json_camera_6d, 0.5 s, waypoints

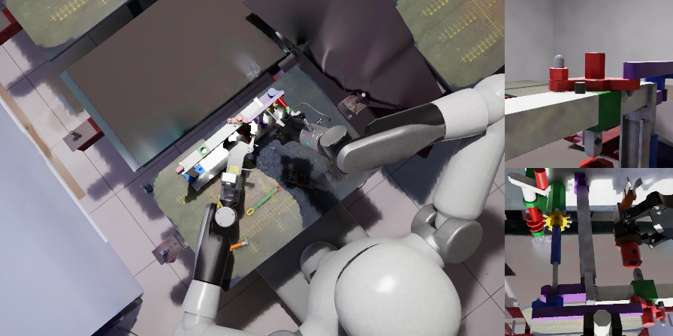R 75 -108 1052, -40 -27 87, -73 67 -12, 12. L -32 -112 1216, 17 -98 7, 99 17 -4, 38. Camera 1302, 0 -8 -100
{"right": {"position": [0.075, -0.108, 1.052], "rotation": [0.554, 0.687, 0.471, -0.729, 0.673, -0.124], "gripper": 0.012}, "left": {"position": [-0.032, -0.112, 1.216], "rotation": [-0.030, -0.080, -0.996, 0.985, 0.166, -0.043], "gripper": 0.038}}

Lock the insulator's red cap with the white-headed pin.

{"right": {"position": [0.057, -0.106, 1.052], "rotation": [0.533, 0.700, 0.476, -0.742, 0.657, -0.134], "gripper": 0.000}, "left": {"position": [-0.031, -0.111, 1.216], "rotation": [-0.023, -0.084, -0.996, 0.986, 0.161, -0.037], "gripper": 0.028}}
